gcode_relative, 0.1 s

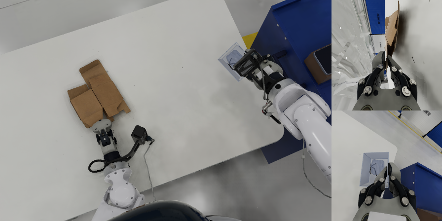R 490 -422 204, 92 4 -39, 22 -88 42, 2. L 526 31 45, 98 -6 -17, -17 -2 -98, 2. Camera 203 -40 1126, 25 -11 -96, -42 -91 0

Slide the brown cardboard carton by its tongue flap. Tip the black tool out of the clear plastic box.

T1 G91 G1 X-4.4 Y13.1 Z-7.6 A-3.0 B-1.4 C1.9 S0.0
T2 G91 G1 X0.0 Y-0.5 Z0.1 A-0.2 B0.1 C0.2 S0.0
